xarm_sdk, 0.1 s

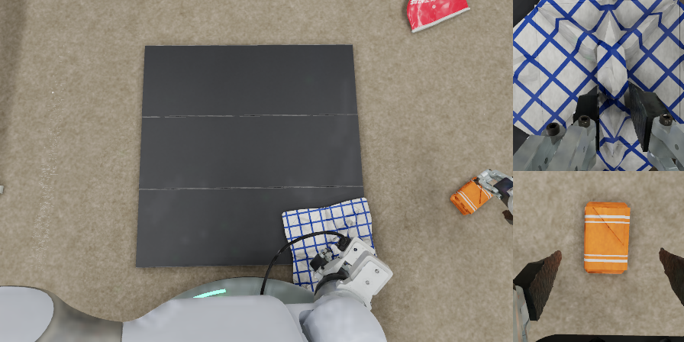R 302 -529 75, 16 -26 -95, -85 -53 0, 82. L 217 -200 42, 26 -23 -94, -67 -74 0, 23. Camera 287 -38 732, 17 -3 -99, -9 -100 2
right.set_servo_cartesian([301.5, -529.2, 75.4, -179.9, -17.7, -57.8])
right.set_gripper_position(687)
left.set_servo_cartesian([216.5, -200.0, 42.2, -179.7, -19.9, -42.2])
left.set_gripper_position(196)

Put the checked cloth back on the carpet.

right.set_servo_cartesian([301.5, -529.2, 75.6, -180.0, -17.7, -57.8])
right.set_gripper_position(691)
left.set_servo_cartesian([215.8, -200.1, 45.1, -179.8, -19.9, -42.1])
left.set_gripper_position(0)
